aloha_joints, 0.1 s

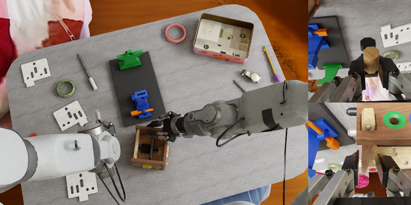R joints -146 -47 72 114 -101 5 -7, 399 3 109, 26 66 -71, -93 37 0, 25. L joints 107 77 -50 -127 7 18 25, 435 147 194, 50 0 -87, 0 100 0, 16. Camera 106 63 1254, 31 -9 -95, -26 -97 0
[1.865, 1.345, -0.874, -2.222, 0.121, 0.305, 0.444, 0.16, -2.552, -0.815, 1.265, 1.991, -1.767, 0.095, -0.124, 0.25]

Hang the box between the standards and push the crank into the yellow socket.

[1.865, 1.345, -0.874, -2.222, 0.121, 0.305, 0.444, 0.00, -2.554, -0.816, 1.266, 1.987, -1.768, 0.092, -0.124, 0.25]
